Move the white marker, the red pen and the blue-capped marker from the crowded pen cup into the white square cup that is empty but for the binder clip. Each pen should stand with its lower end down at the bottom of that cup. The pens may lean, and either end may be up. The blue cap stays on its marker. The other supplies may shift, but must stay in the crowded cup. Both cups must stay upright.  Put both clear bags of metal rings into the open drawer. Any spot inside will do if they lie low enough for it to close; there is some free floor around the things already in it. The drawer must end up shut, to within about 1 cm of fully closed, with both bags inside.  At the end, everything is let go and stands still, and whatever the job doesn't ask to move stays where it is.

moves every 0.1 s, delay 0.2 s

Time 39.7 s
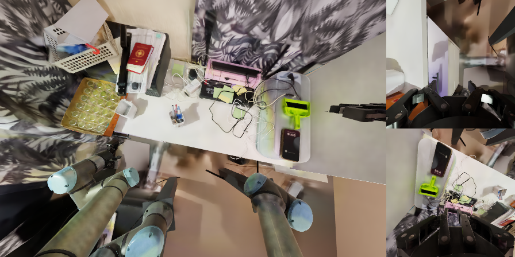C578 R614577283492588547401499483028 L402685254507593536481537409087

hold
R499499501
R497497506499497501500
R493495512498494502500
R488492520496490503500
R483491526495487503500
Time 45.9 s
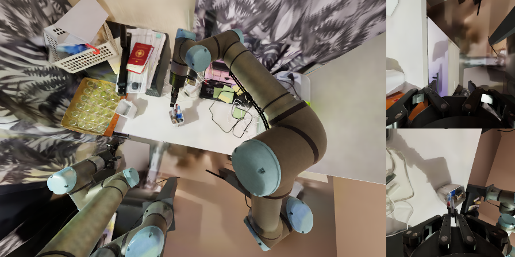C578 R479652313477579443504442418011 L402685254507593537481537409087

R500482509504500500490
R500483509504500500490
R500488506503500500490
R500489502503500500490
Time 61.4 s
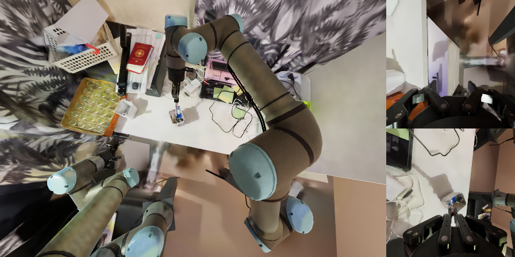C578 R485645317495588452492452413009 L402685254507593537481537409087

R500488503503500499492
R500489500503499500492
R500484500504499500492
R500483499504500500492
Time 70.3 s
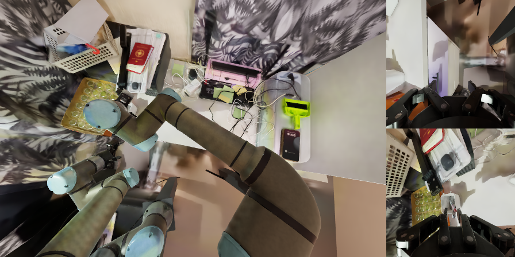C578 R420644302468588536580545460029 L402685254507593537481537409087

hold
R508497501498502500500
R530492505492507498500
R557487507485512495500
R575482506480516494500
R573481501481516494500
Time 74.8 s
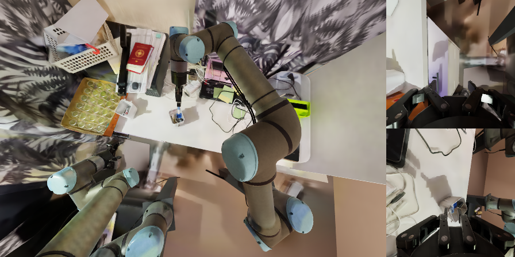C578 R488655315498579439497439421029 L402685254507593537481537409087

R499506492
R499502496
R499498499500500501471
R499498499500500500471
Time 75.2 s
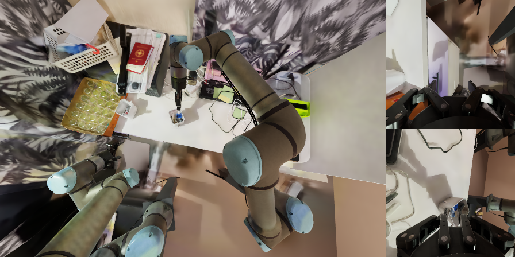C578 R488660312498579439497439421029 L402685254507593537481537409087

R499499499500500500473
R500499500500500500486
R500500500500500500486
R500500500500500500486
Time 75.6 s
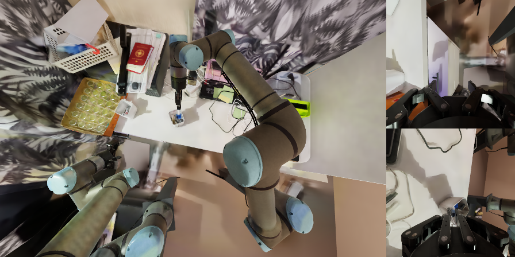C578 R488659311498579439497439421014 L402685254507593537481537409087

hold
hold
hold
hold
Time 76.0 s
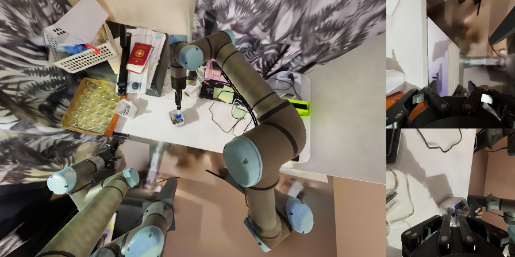C578 R488659311498579439497439421014 L402685254507593537481537409087

R500494502503500500490
R500488503505500500490
R500484504507500500490
R500489503505500500490
R501490504504500500490
R501489505503500500490
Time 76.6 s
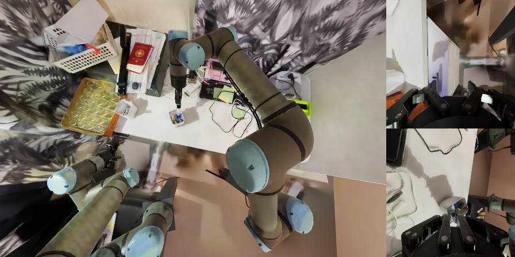C578 R488655313498583445498445417014 L402685254507593537481537409087

R501486506503500500490
R500484508504500500490
R500484508504500499490
R500484508504501499490
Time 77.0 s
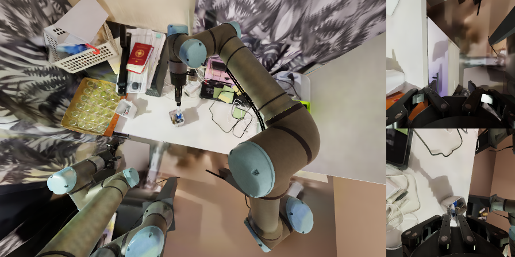C578 R488651315498585448498448415014 L402685254507593537481537409087

R500490505
R500490502502500500490
R500487501503500500490
R501483501504500500490
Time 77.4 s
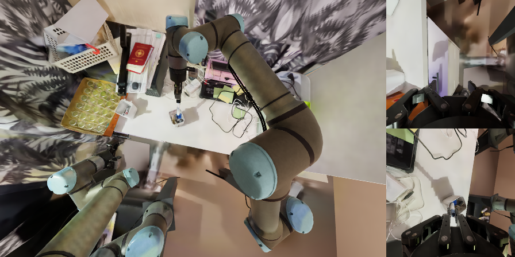C578 R488646317498587451497451413014 L402685254507593537481537409087

R500483501504500500490
R500487500
R500487500503500500490
R500485500503500500490
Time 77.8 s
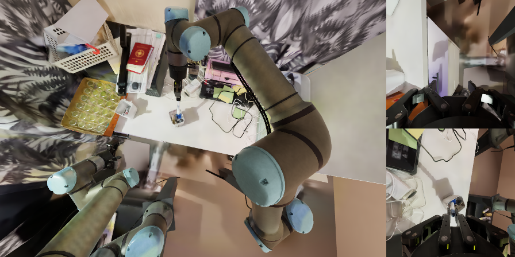C578 R488641317498589455497455411014 L402685254507593537481537409087

R500483501504500500490
R500484500503500500490
R500486501503500500490
R500493500
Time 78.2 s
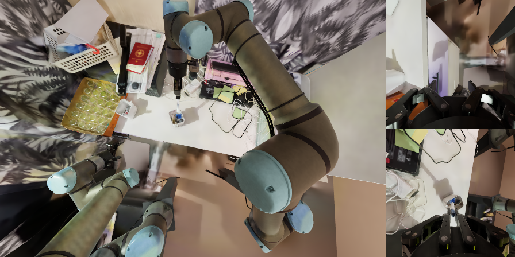C578 R488636318498591458497458409014 L402685254507593537481537409087

hold
hold
hold
hold
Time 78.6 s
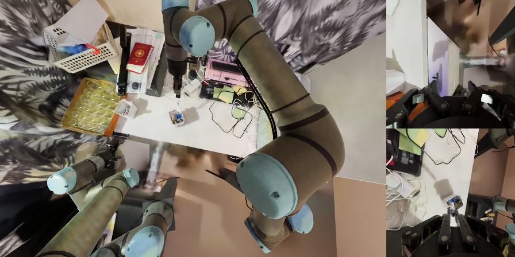C578 R488633318498592460497460408014 L402685254507593537481537409087

R496500499502498501490
R485499498506491503490
R468497495512481506490
R452495492517471509490
R440491488522464511490
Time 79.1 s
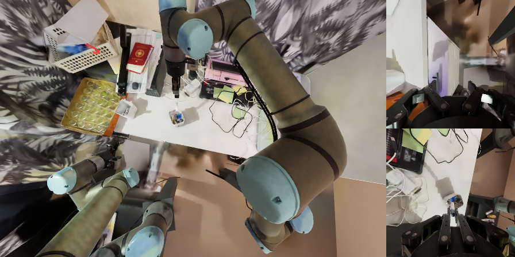C578 R485633317499593464504464407014 L402685254507593537481537409087

R432485483525460511490
R428479477526458510490
R428474473526459509490
R433472471524462508490
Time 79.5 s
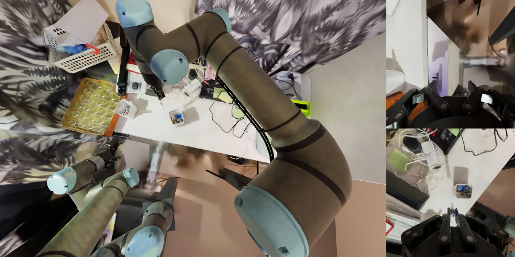C578 R463629312496599490549493413014 L402685254507593537481537409087

R442472471522468507490
R456476475517475505490
R473484483511485503490
R488493492505493501490
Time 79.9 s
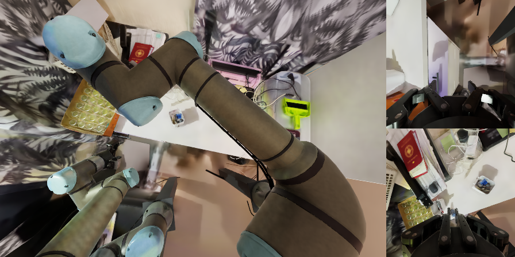C578 R440620302484598515581521445014 L402685254507593537481537409087

R497499498
hold
hold
hold
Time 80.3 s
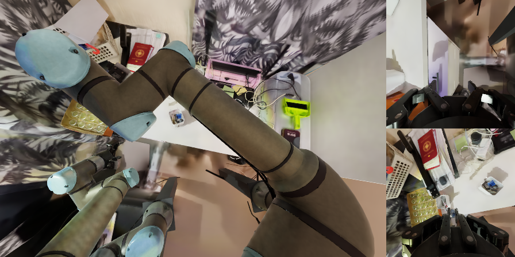C578 R435617299481596520585526455014 L402685254507593537481537409087

R496504502502498500490
R487515508506493501490
R475529515511486502490
R468541519514481502490
R467542519516480502490
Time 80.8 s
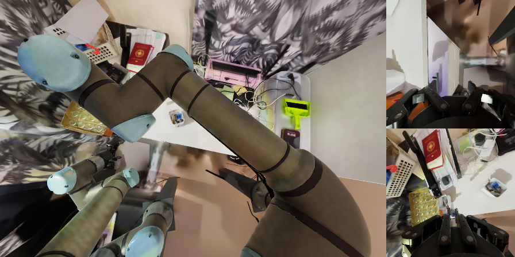C578 R433619301479595524587529461014 L402685254507593537481537409087

R473538515515483501490
R482527509511489501490
R492514503505495500490
R498506500
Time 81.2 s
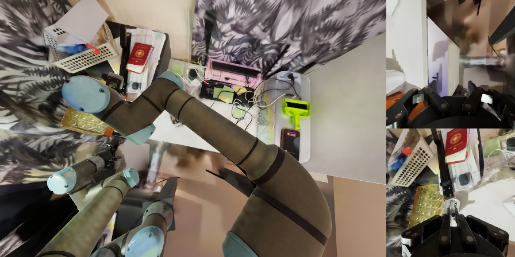C578 R422632307469588535592537488014 L402685254507593537481537409087

R500503500
R500503500
R500503500
hold
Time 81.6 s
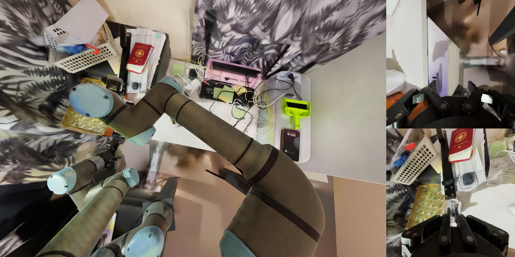C578 R421634307468587537592537491014 L402685254507593537481537409087

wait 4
R499506501
R498512502
R498516503500500501490
R498517503
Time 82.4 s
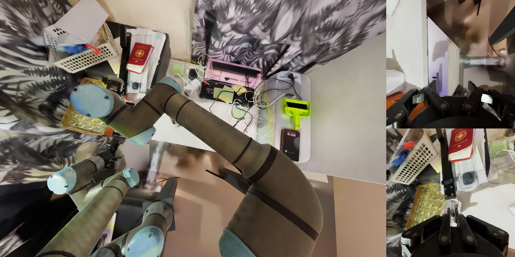C578 R420635307468587537592537491014 L402685254507593537481537409087

R498517502
R498517503
R498517503500500501490
R498514503
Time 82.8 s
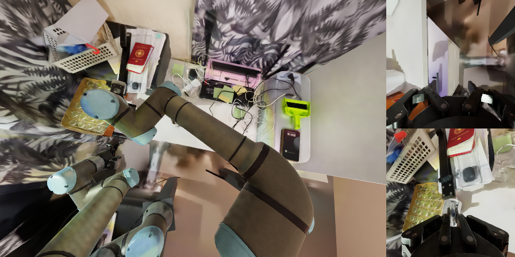C578 R419641308468587537592538491014 L402685254507593537481537409087

R499515503
R499515503500500501490
R498517503
R498517503
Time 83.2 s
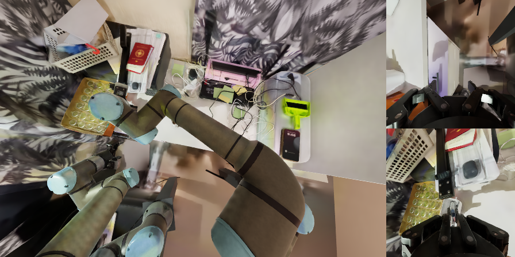C578 R419647309467587537592539492014 L402685254507593537481537409087

R498517503500500501490
R498515503
R498516503
R498515503499500501490
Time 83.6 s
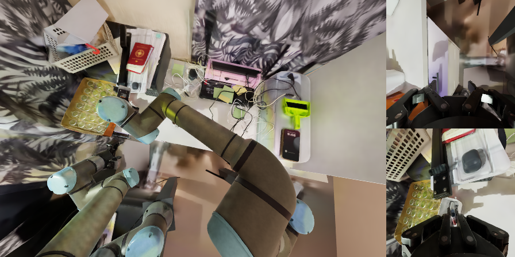C578 R418652310466586538591540492014 L402685254507593537481537409087

R499509503
R500502502
R501499501500501500515
R500499501500501500515
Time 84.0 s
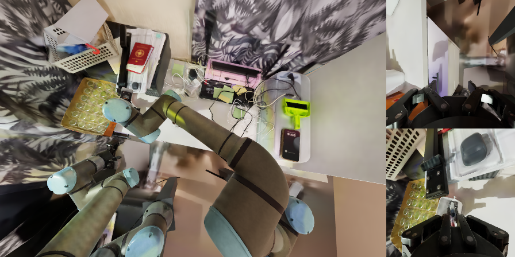C578 R417657310465586537591541492014 L402685254507593537481537409087

R500499501500500500515
R499499500500500500506
hold
hold
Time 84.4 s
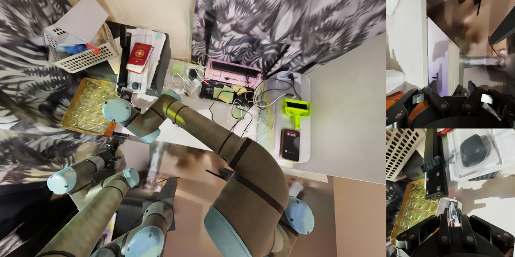C578 R417657311465586537591541491029 L402685254507593537481537409087

hold
hold
hold
hold
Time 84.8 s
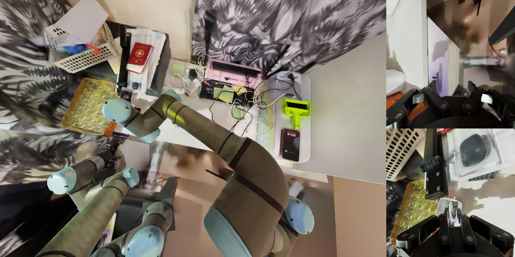C578 R417657311465586537591541491028 L402685254507593537481537409087

hold
R502495498
R504489496
R505484494
R505483494
R505484494
R506483494
R505483494
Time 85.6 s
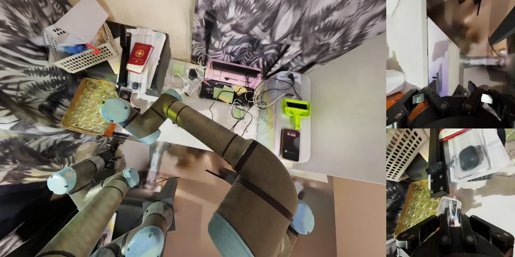C578 R419652309465586537591541491028 L402685254507593537481537409087

R504485494
R504485495500500500540
R504484496500500500540
R504482496500500501540
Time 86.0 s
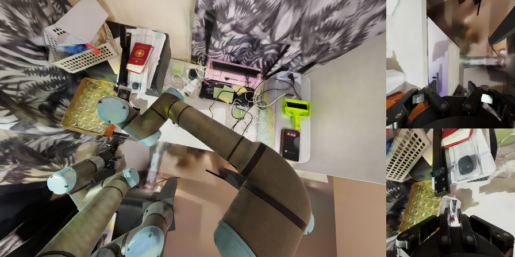C578 R420647307465586537591541491028 L402685254507593537481537409087

R503483496500500501540
R503482496500500500535
R503482497500500500523
R503481497501500500511
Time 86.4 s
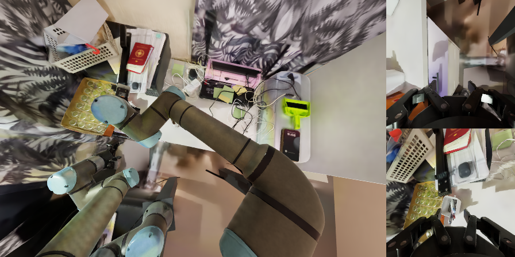C578 R421641305465586537591541491077 L402685254507593537481537409087

R503481497
R503488497
R502493498
R501497499
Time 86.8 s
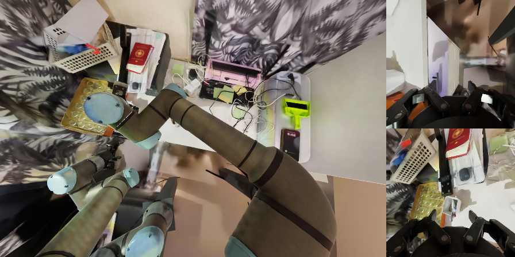C578 R422636305465586538591541491088 L402685254507593537481537409087

R500498499
hold
hold
hold
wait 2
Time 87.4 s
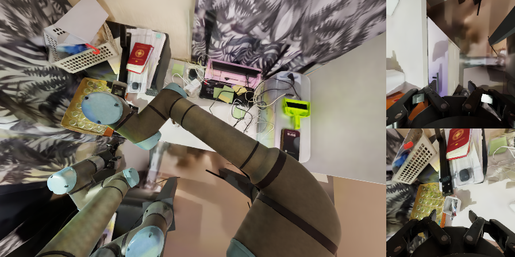C578 R422635304465586538591541491088 L402685254507593537481537409087

hold
hold
hold
hold
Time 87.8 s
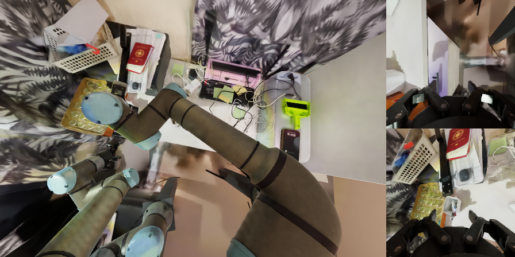C578 R422635304465586538591541491088 L402685254507593537481537409087

hold
hold
hold
hold
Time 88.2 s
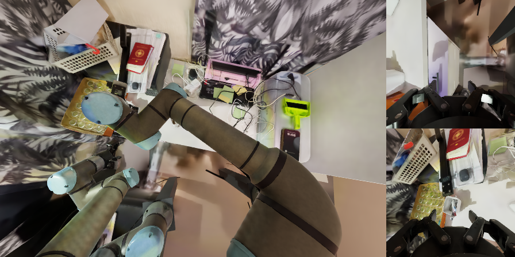C578 R422635304465586538591541491088 L402685254507593537481537409087

hold
hold
hold
hold
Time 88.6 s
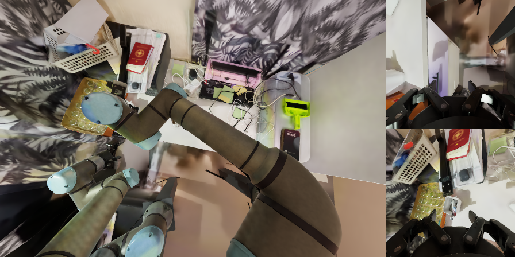C578 R422635304465586538591541491088 L402685254507593537481537409087

done
